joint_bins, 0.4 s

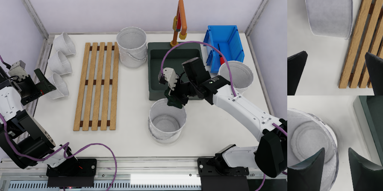R joints 30 75 56 -34 -28 -30, 242 -96 153, 23 66 -72, 94 -35 -2, 36. L joints 39 81 57 -36 32 7, 294 433 138, 67 -13 -73, 24 -89 38, 87. Camera -171 1 943, 48 1 -88, 0 -100 -1

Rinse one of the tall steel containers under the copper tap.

128 128 127 129 129 129 107 128 128 128 128 128 128 255
